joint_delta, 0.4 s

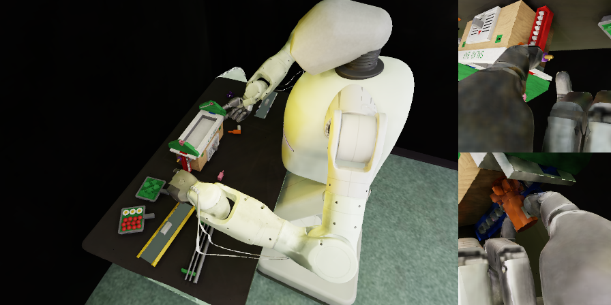R joints 85 -51 -29 97 54 -20 3, 490 -133 97, 68 73 -7, 9 1 100, 19, tips -30 -83 197, -27 -107 197, -15 -76 100, 4 -80 92, 22 -87 79. L joints -2 -47 97 106 -126 22 10, 449 292 154, 26 -48 -84, 97 11 23, 28, tips -34 86 194, -32 120 193, -12 79 98, 5 80 91, 24 86 80. Camera 148 690 863, 22 -61 -76, -94 -34 0

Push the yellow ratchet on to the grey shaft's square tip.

R500500500500500500500485t500500500i500500500l500500500 L544457395486459603505501t500500500i500499500m500500500r500500500
